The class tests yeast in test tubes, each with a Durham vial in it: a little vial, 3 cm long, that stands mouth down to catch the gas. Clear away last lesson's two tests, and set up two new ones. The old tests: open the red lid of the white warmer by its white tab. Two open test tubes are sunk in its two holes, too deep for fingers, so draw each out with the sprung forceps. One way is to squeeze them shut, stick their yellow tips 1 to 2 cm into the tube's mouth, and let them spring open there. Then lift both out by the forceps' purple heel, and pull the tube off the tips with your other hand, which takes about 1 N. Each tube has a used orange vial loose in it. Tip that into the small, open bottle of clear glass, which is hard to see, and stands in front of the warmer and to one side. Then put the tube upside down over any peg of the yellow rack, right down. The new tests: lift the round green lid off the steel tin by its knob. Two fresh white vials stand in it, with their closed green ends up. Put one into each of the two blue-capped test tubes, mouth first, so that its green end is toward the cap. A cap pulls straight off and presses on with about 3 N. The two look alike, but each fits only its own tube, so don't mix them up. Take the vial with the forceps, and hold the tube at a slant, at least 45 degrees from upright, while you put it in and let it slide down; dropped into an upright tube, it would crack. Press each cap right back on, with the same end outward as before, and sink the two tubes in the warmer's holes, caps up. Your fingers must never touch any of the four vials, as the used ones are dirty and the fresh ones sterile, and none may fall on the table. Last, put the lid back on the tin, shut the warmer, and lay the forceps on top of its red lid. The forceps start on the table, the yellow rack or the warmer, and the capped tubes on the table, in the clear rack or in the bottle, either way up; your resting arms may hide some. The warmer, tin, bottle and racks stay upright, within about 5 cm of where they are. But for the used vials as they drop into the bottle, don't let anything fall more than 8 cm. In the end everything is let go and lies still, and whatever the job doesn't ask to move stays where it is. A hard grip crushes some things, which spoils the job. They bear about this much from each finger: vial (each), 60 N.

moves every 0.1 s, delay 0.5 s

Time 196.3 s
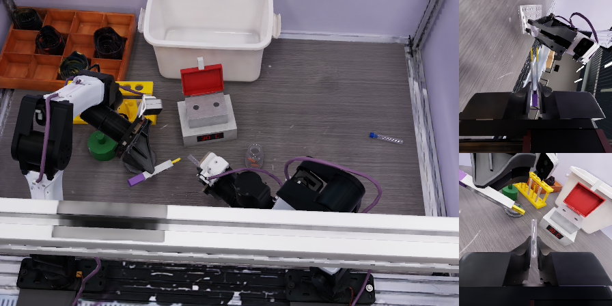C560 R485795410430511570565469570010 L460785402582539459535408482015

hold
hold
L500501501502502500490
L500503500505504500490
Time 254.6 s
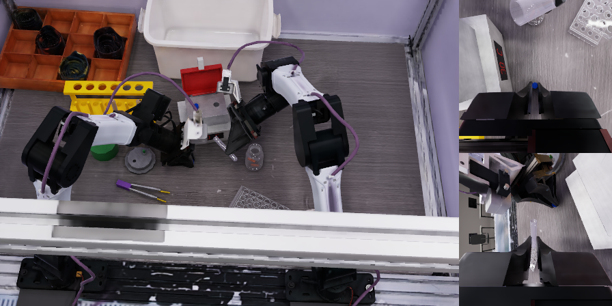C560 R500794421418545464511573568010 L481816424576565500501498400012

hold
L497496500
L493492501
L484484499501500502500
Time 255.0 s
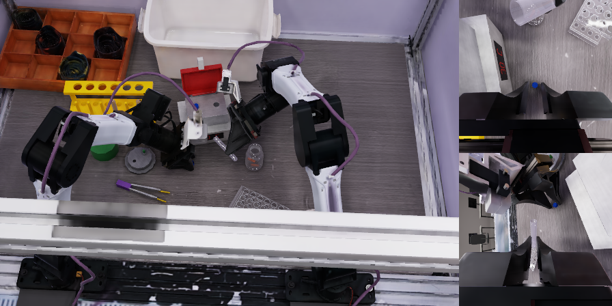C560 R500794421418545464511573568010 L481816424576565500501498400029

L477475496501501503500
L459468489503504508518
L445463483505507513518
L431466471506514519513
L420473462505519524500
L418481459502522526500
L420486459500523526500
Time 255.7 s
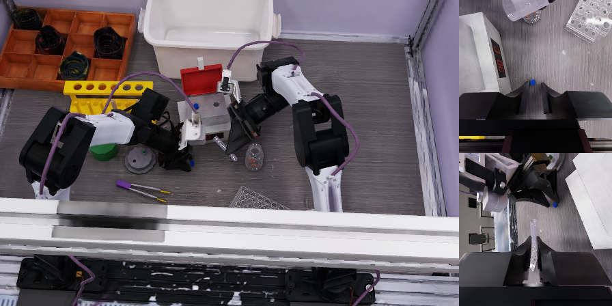C560 R500794421418545464511573568010 L479814423575566498499498400031

L440494467499520521500
L457500474499516516500
L475503483500511511500
L484505489501506508500
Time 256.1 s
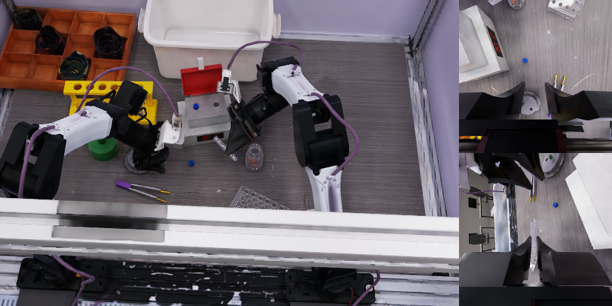C560 R500794421418545464511573568010 L463804416566575494487504401046

L487503492500503506500
L488502493500501506500
L490498496500501505500
L490498496500500505500
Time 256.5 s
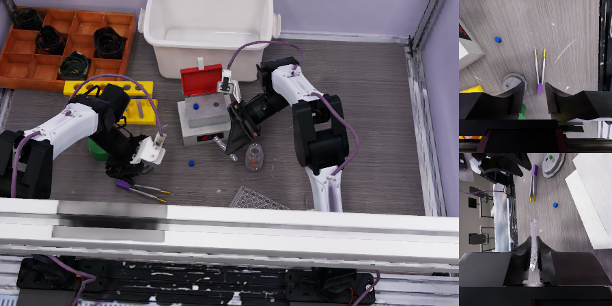C560 R500794421418545464511573568010 L449803408552583483469500405046

L490498496500500505500
L490498496500500505500
L492498495500500504500
L494497496
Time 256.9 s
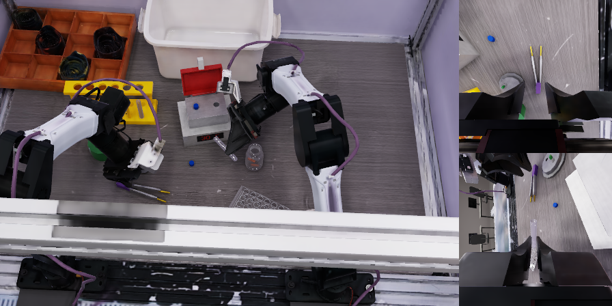C560 R500794421418545464511573568010 L447804406550585481466500406046

L496498496
L498500497
L499501498
hold
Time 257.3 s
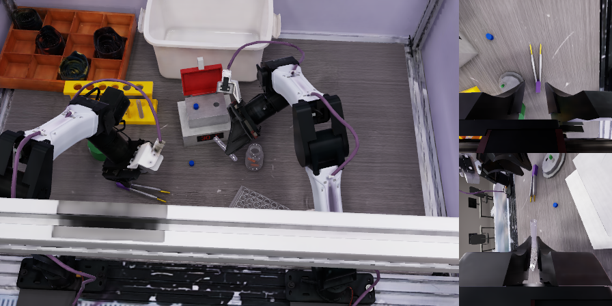C560 R500794421418545464511573568010 L446805406548586482466499406046

hold
hold
hold
L502503500
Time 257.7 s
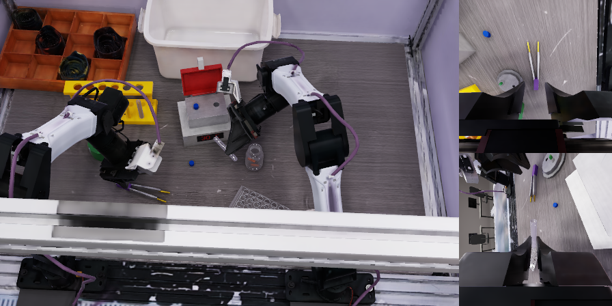C560 R500794421418545464511573568010 L445804405546587482466499406046

L503507499500498499500
L505514498500496499500
L508518500501495499500
L509515504502494499500
L511513506503495499500
L510512508502495499500
L509512507502496499500
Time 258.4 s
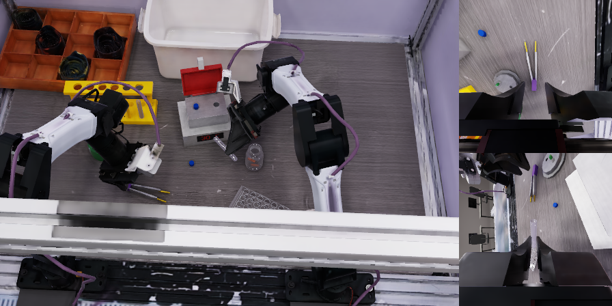C560 R500794421418545464511573568010 L444805404546587480466497406046

L507512506501496499500
L507513505500496500500
L506514504500497500500
L507513504
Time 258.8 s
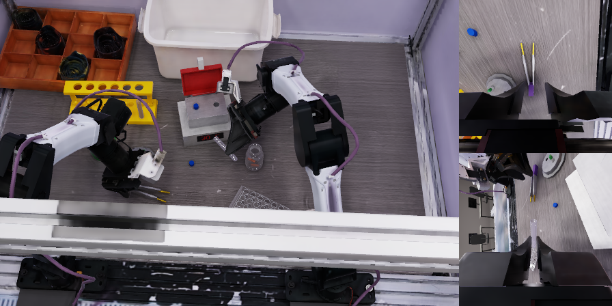C560 R500794421418545464511573568010 L445810402546587481468497405046

L505512503
L505510504
L504508504
L503507504
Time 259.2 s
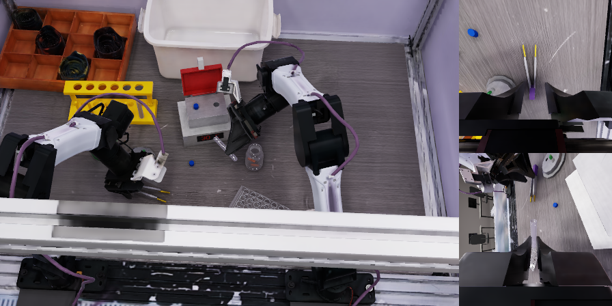C560 R500794421418545464511573568010 L447812402547587483469498405046

L503507503
L502507503
L502507502
L502505502
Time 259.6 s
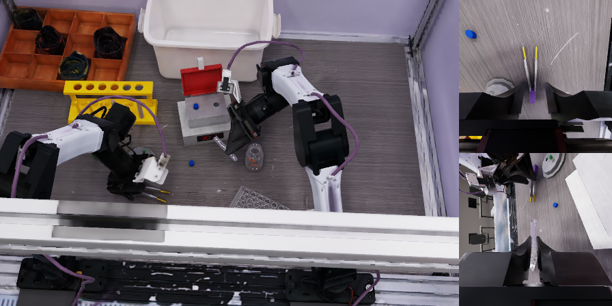C560 R500794421418545464511573568010 L448814402547587484469499405046

L501502502500498500469
L501500502500499500469
L500500501500500500478
hold
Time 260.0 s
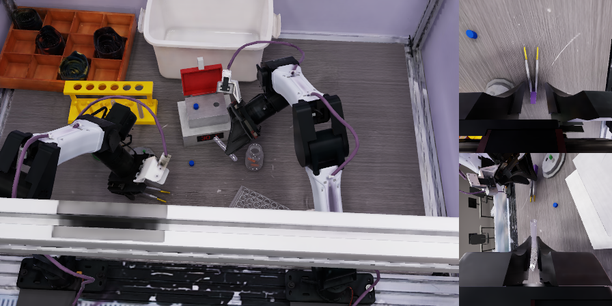C560 R500794421418545464511573568010 L448815403547587484470499405046

hold
hold
hold
hold
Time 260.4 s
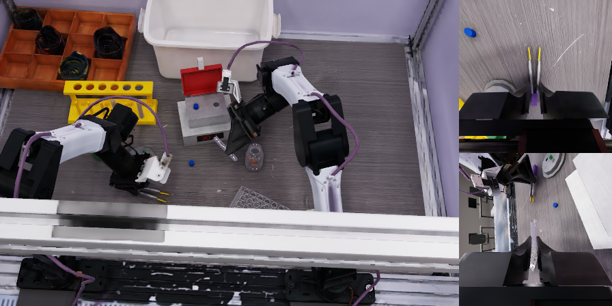C560 R500794421418545464511573568010 L448816403547587484471498404018

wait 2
L500496500
L499492501500499500500
L497479504500498501500
L495466506500496502500
L486449516501489506500
L476438524502482510500
L462439530502473514500
L453446531501467518500
L449467527499465519500
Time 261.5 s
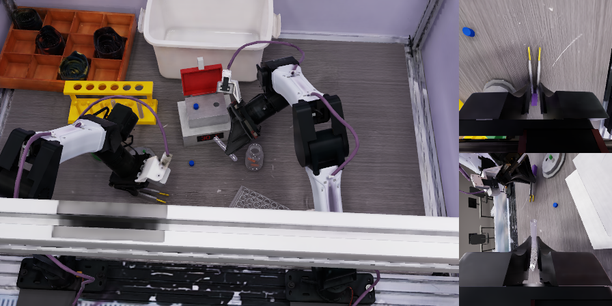C560 R500794421418545464511573568010 L448815403546587483472497404018

L449483525499464520500
L460501518499472515500
L471511512499479511500
L484509508501487506500
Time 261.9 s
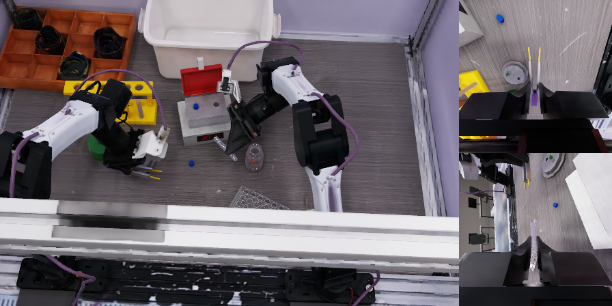C560 R500794421418545464511573568010 L443800412541591492486498401018

L491506506502492503500
L494504505502494502500
L495502504502496501500
L495501504502496501500
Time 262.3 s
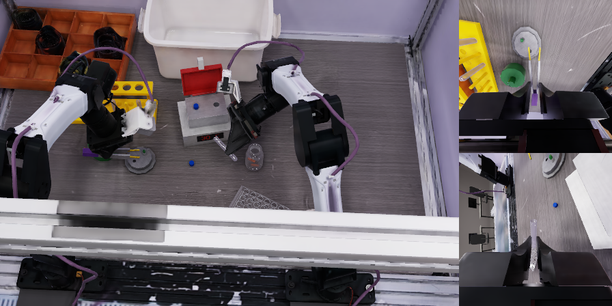C560 R500794421418545464511573568010 L430796419526597500516496401018

L496500503502497500500
L496500503502497500500
L496500502502497500500
L496500502502497500500
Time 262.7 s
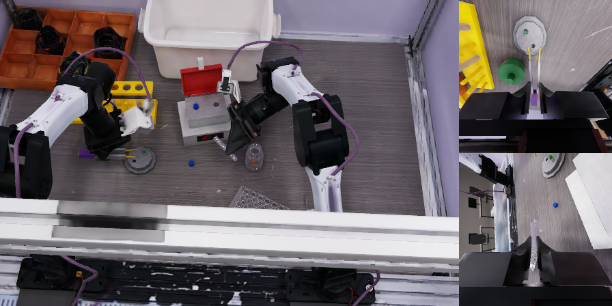C560 R500794421418545464511573568010 L428798420522598501522496403018

L498499502
L499497502
L500496502
L500496500
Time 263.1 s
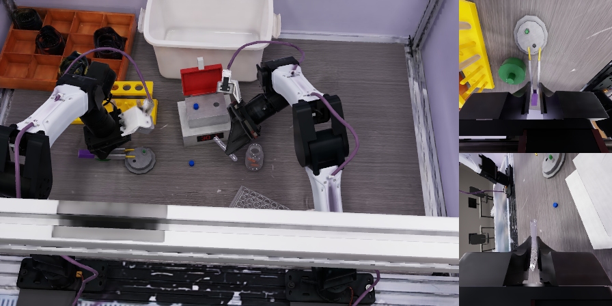C560 R500794421418545464511573568010 L428799420521598501523496403018

L500496500
L500496500
L500497500
hold
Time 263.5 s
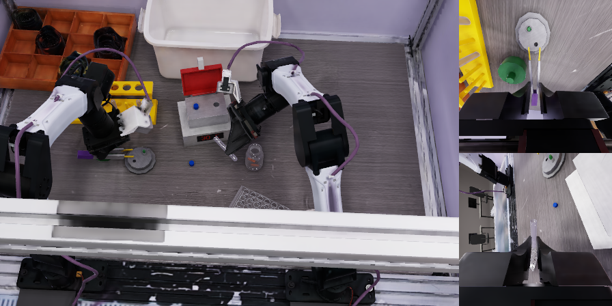C560 R500794421418545464511573568010 L427799421521598502525497403018

hold
hold
hold
L503501501
L507502502
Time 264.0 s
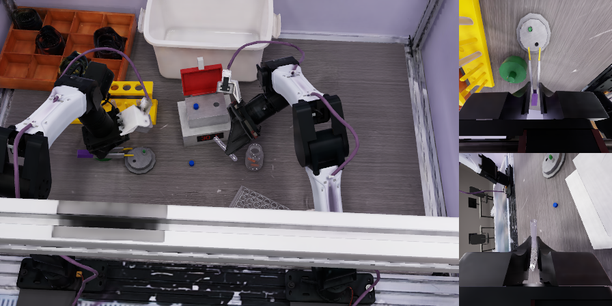C560 R500794421418545464511573568010 L427798421521598504525498403018

L513504506
L519506509
L518506510
L518508511
L516507513
L516506514
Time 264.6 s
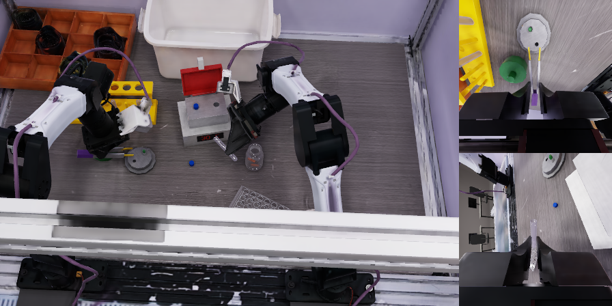C560 R500794421418545464511573568010 L427798421521598504526498403018

L515504513
L512506512
L510507511
L509509510
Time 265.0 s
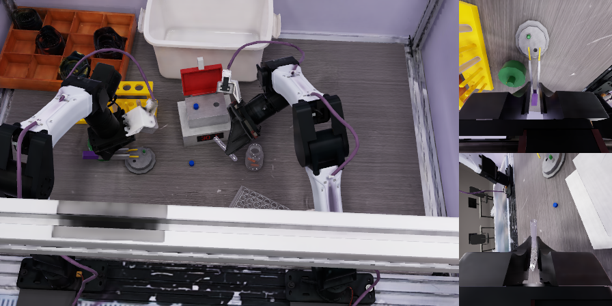C560 R500794421418545464511573568010 L430800421521598503526497404018

L509510508
L508511506
L507510504
L506509502
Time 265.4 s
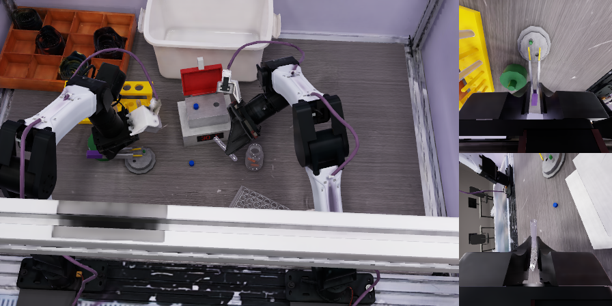C560 R500794421418545464511573568010 L432802422521598503527498404018

L506509501498502501500
L505509500498502501500
L505509500498502501500
L505509500498502501500
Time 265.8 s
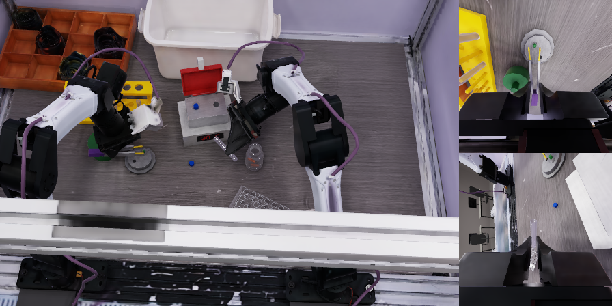C560 R500794421418545464511573568010 L433802424522597505527499404018

L505508500498502501500
L503504500
hold
L500498502
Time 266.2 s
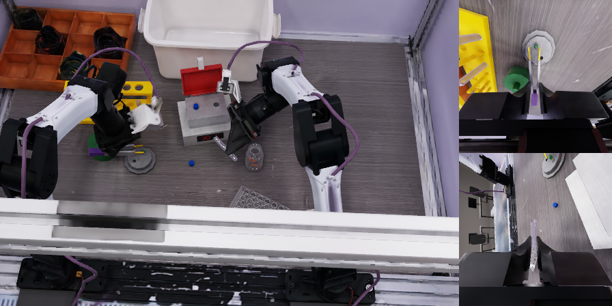C560 R500794421418545464511573568010 L433803425522597506527500404018

L500498502
L500498502
L500498501
L500498501
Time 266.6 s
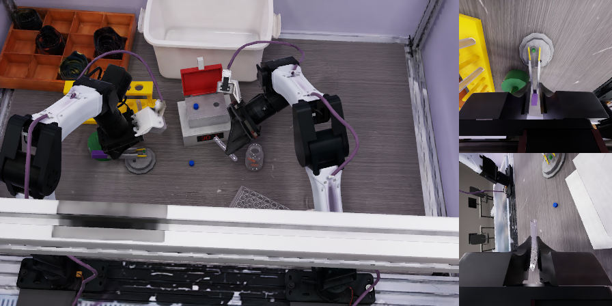C560 R500794421418545464511573568010 L434805424521598503525498403018

L500498501
L500498501
L501498501
L501498501
L501498501
L500498501
L500498501
L500498501
L500498501
L500498501
L501498501
L500498501
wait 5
L501499500
hold
hold
hold
hold
L500500499500500500482
L500500499500500500482
L500500499500500500486
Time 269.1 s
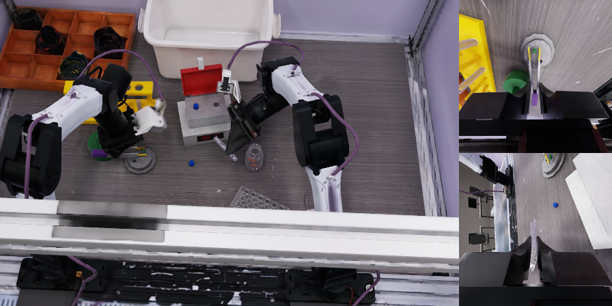C560 R500794421418545464511573568010 L434805425521598504525498403018

L500500499500500500486
L500500499500500500486
hold
hold
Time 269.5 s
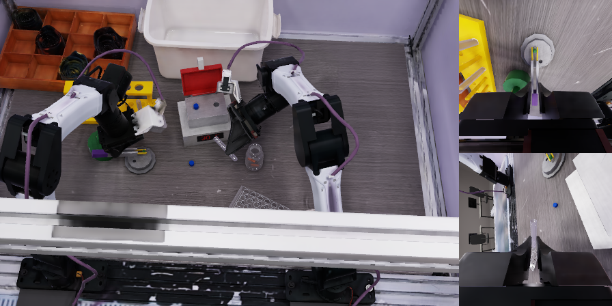C560 R500794421418545464511573568010 L434805425521598504525498403014

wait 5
R498501504503499498491 L499500499
R497501507506498496491 L498498499
R492503518515496491491 L498494498502500499490
R487503529523493486491 L498490498503500499490
R483503536528492484491 L498486497503500499490
R482504537530493483491 L498485497503500499490
R488509530524496485491 L500482497499497498490
R493510526519499487491 L503478497496494496490
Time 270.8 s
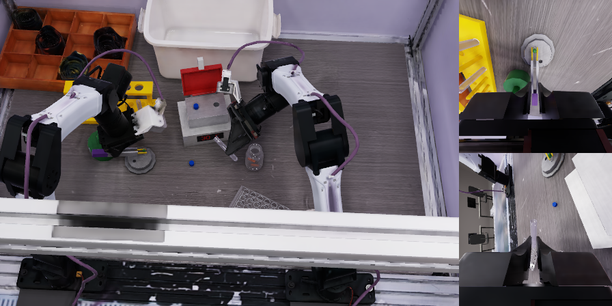C560 R501795421419547465512572569010 L434804425521598504525499403014

R496505521514500492491 L514469501489485489490
R497500518510501495491 L525462503483476483490
R496497513508500498491 L534462503474468477490
R495496511506500499491 L536470498466463474490
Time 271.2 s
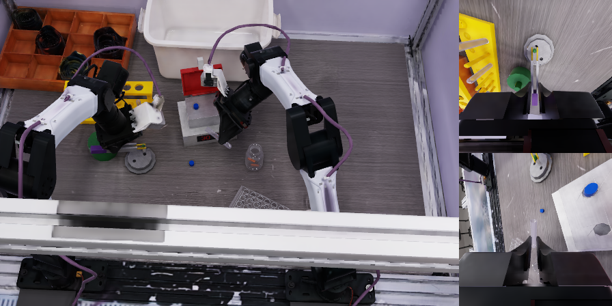C560 R496795429428564472513552585010 L434799425523597509525503403014

R495496509505500499491 L537479493459462474490
R495496508505500499491 L538481490457463474490
R495497507504500500491 L541482492456463474490
R496499503 L542484495454463474490
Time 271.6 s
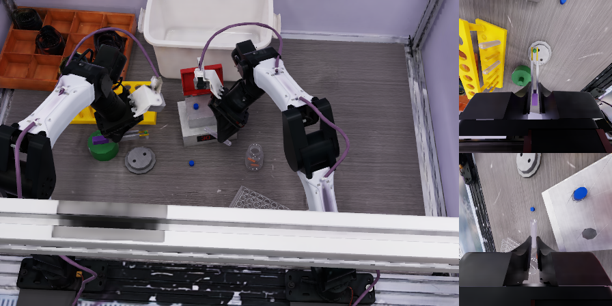C560 R496798432434572477516542589010 L439787428530595510536499407014

R498500501 L543487498452464475490
L543489502450465475490
L544493503450468476490
L543494504452470477490
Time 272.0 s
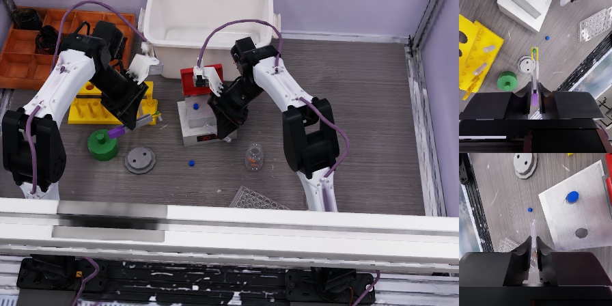C560 R495797434435573480516539591010 L448779430549587498560465428014

L539496505462476480490
L535501503470482484490
L528504501480489488490
L523504501487494490490
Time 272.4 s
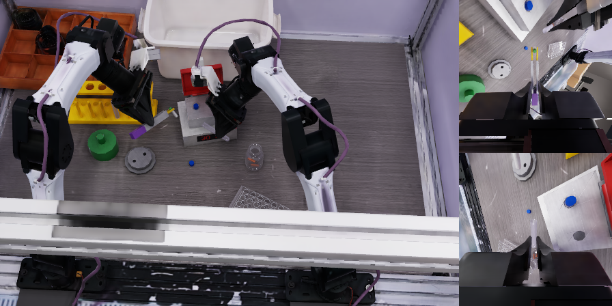C560 R495797434435573481516538591010 L459777429567573486568432471014

L516503501492497492490
L510501502494498493490
L506501501495499493490
L505501500495500494490
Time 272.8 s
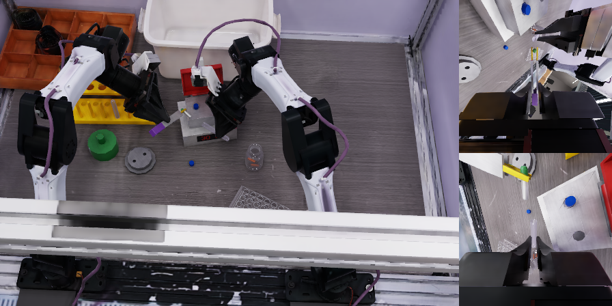C560 R494797435435573481516538591010 L468776430579559483561421510014

L504502499495500494490
L504502499495500494490
L504502499495500495490
L503503500496500496490
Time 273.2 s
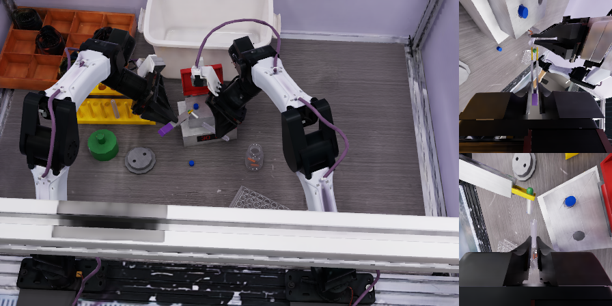C560 R494797435435573481516538591010 L472777430581556483558420516014

L502504501497500498490
L501503500
L500501500
hold
